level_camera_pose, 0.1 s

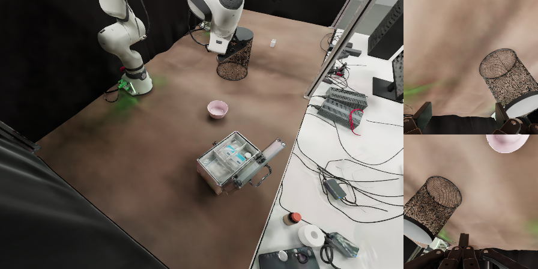R 78 407 772, 1 76 65, -87 33 -37, 0. L 516 419 1417, -55 79 -26, 6 -28 -96, 88. Camera 768, 1 82 58, 100 -1 0
R519602443501576565413533463000 L629605604445579474506472404088

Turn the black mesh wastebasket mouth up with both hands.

R520610451508565575408535479000 L622613599437569465520471406088
